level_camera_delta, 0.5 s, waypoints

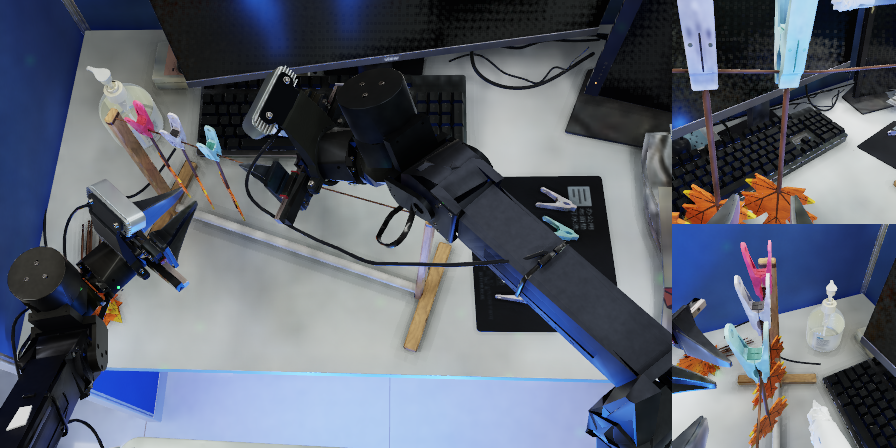R -126 668 367, -86 41 31, 35 3 94, 49. L -238 756 345, 66 7 75, 75 -3 -66, 24. Camera 987, -6 92 38, 100 6 0

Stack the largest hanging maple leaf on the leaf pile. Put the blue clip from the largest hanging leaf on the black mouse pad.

R475489500505500509501 L508491500506504498501
